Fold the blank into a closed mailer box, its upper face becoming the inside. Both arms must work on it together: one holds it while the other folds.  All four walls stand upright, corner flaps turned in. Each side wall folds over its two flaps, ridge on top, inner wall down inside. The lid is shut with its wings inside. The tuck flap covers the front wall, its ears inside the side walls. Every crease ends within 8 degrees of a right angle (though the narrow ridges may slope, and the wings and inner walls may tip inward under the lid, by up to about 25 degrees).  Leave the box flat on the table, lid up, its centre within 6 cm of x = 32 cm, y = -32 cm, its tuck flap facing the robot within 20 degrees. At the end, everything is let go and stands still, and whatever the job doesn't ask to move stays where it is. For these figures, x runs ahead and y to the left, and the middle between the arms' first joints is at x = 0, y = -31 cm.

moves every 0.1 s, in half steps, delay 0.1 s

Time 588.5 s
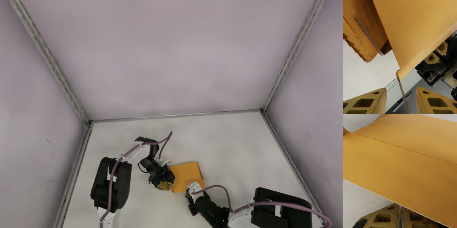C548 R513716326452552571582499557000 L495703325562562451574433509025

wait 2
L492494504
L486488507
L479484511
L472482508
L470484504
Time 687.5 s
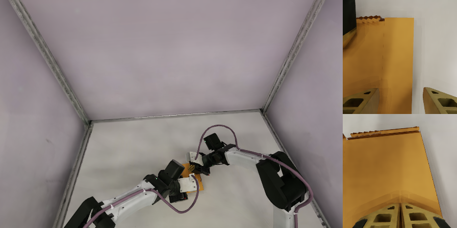C548 R516709350427568496495500600000 L508705325546586524520516403040

R500504496 L463458514483492489500
R500504496 L465462512485494487500
R500504496 L472464508487496487500
R500504496 L480470503489500489500
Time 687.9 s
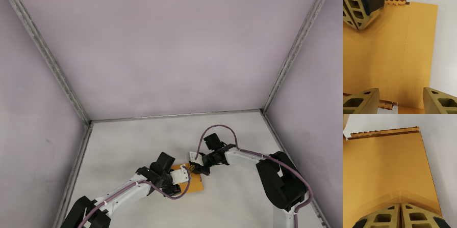C548 R516709350427568496495500600000 L501703330545587521529508405040

R500504496 L492470496493504490500
R502504496 L498472496495506490500
R500504496 L498478496494506492500
R500504496 L496478500494504492500
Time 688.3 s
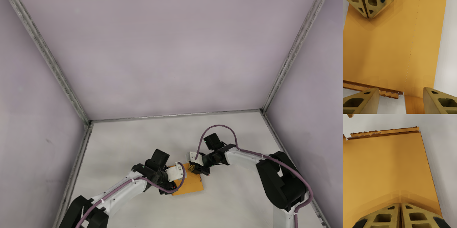C548 R516709350427568496495500600000 L498702331546587519533504406040

R502504496 L496480502496504492500
R502504496 L496484502494504492500
R502504496 L494488502494504494500
R500504496 L498488498494506494500
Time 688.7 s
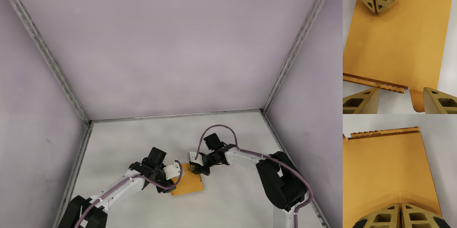C548 R516709350427568496495500600000 L495702333547586519535502406040

R500504496 L504490494496508494500
R500504496 L508490492496508494500
R500504496 L511492491496508494500
R502504496 L508492492496508496500
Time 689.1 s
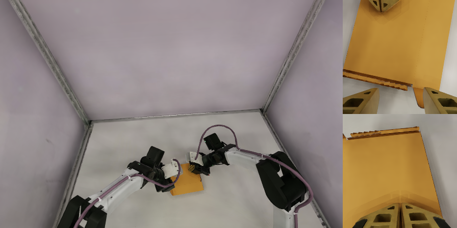C548 R516709350427568496495500600000 L494701333547586519536501407040

R502504496 L508492492496508496500
R500504496 L508492494496506496500
R500504496 L504494494
R500504496 L502498496
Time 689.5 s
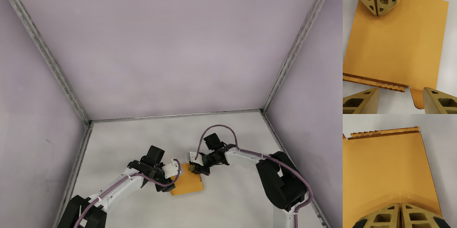C548 R516709350427568496495500600000 L495700333549586517533500406040

R500504496
R500504496
R500504496
R500504496
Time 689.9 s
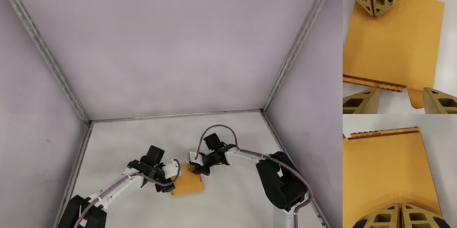C548 R516709350427568496495500600000 L495700332550585516533498405040

R500504496
R502504496 L498510500
R502504496 L496520498
R500504496 L496530496
R500504496 L494540494
R502504496 L490540491
R502504496 L486532493
R502504496 L484522497
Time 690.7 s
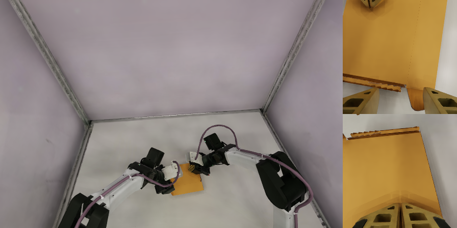C548 R516709350427568496495500600000 L494704331549586515533497406040

R502504496 L482520497
R500504496 L484520495504500496500
R500504496 L486518493504500494500
R500504496 L488516495506500492500
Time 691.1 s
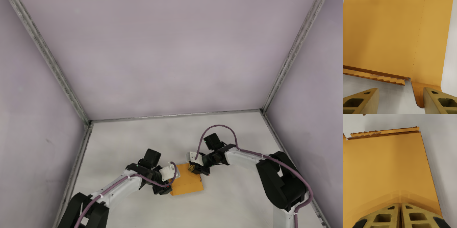C548 R516709350427568496495500600000 L492706332549586515534497406040

R500504496 L490510497509500488500
R502504496 L492508500511502485500
R500504496 L496506500511502483500
R500504496 L500502502513502483500
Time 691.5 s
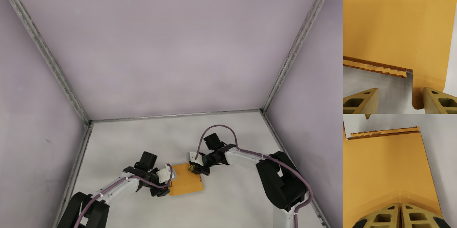C548 R516709350427568496495500600000 L489710331552584516535496406040

R500504496 L502500502515502483500
R500504496 L504502502515504483500
R502504496 L502502502513502483500
R500504496 L504500504513502483500
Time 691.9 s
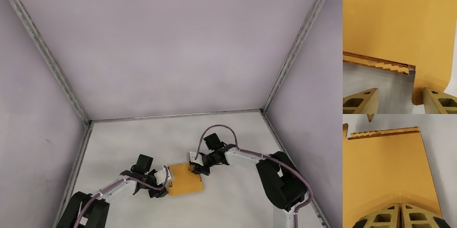C548 R516709350427568496495500600000 L488712331557580518535496406040

R500504496 L506502502513502485500
R500504496 L508504500511502485500
R500504496 L508508500511502485500
R500504496 L508510500509502486500
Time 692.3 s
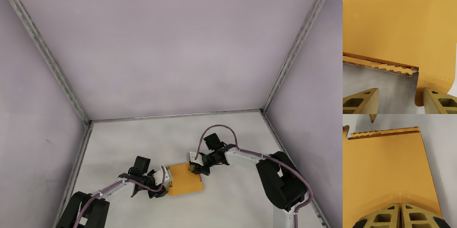C548 R516709350427568496495500600000 L488712332562576521535497406040

R500504496 L506512498509502486500
R502504496 L508514496507502486500
R500504496 L506514496507500486500
R500504496 L506514498507500486500
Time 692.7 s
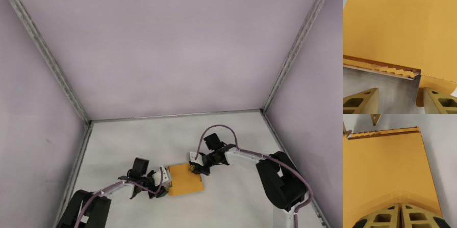C548 R516709350427568496495500600000 L489713333566572522534498406040

R500504496 L504514496507500486500
R500504496 L504512496507500486500
R500504496 L504512494505500488500
R502504496 L504512494505500488500
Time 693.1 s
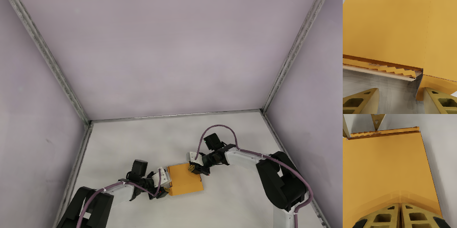C548 R516709350427568496495500600000 L489715333569568523533499406040

R502504496 L502514494505498488500
R500504496 L502514494503498488500
R500504496 L504512494503498490500
R500504496 L506506494502498492500
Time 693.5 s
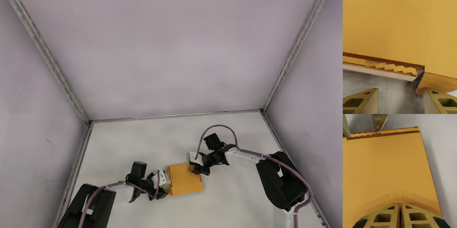C548 R516709350427568496495500600000 L489717333572565524533499406040

R502504496 L506504492502498494500
R502504496 L505504490
R500504496 L505504490
R500504496 L505506488
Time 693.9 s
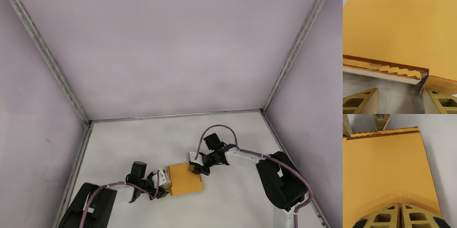C548 R516709350427568496495500600000 L490717334573563526533500406040

R500504496 L503508486
R500504496 L503506488
R502504496 L502502494
R500504496
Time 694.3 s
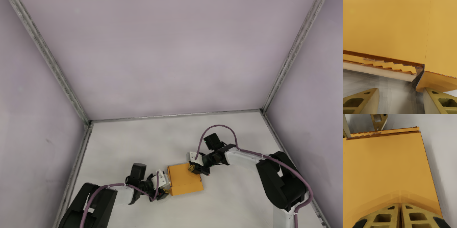C548 R516709350427568496495500600000 L489718333573563526534499406040

R500504496
R500504496
R502504496
R502504496
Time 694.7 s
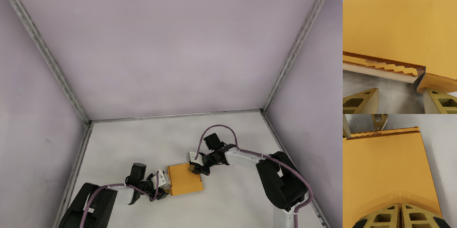C548 R516709350427568496495500600000 L490718333574562526534499406040

R500504496
R500504496
R502504496
R500504496 L502500498
R502504496 L504500496
R502504496 L504502496
R502504496 L506500496
R500504496 L506500500
R500504496 L506498500
R502504496 L506498502
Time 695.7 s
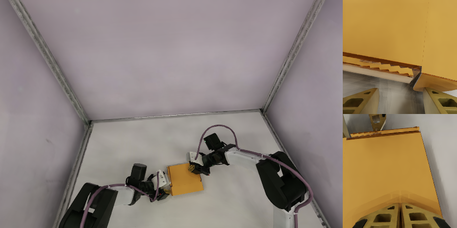C548 R516709350427568496495500600000 L490718332574562526534498406040

R502504496 L504498502
R500504496 L504498502
R500504496 L502498504
R502504496 L502498504
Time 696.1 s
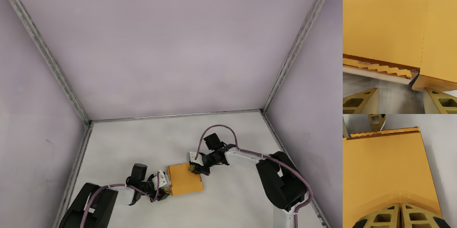C548 R516709350427568496495500600000 L490718332574562525534498406040

R502504496
R502504496
R500504496
R500504496
R500504496
R500504496
R500504496
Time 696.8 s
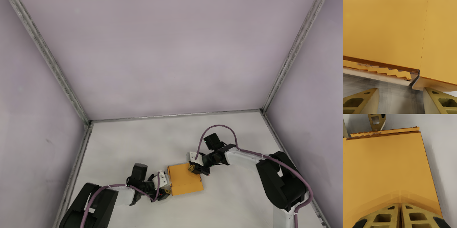C548 R516709350427568496495500600000 L491718332574562526534498406040

R502504496
R500504496
R502504496
R502504496 L502498500
R502504496 L504498502
R500504496 L504498502
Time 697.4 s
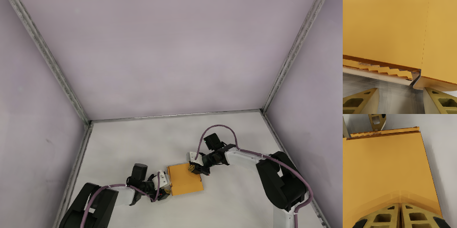C548 R516709350427568496495500600000 L491718332574563526534499406040

R500504496 L504498502
R500504496 L502498502
R502504496 L502498504
R500504496 L502498504
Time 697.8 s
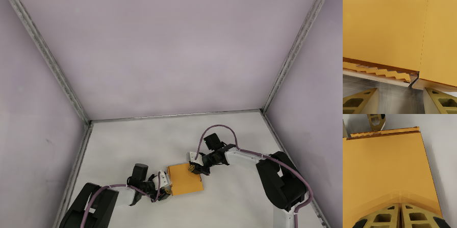C548 R516709350427568496495500600000 L491718332574563526534499406040

R500504496 L502498504
R500504496 L502498504
R502504496 L502498504
R500504496
R500504496
R502504496
R500504496
R500504496
R500504496
R500504496
R502504496
R500504496
R500504496
R500504496
R500504496
R502504496 L500500500500500500505
R500504496 L500500500500500500505
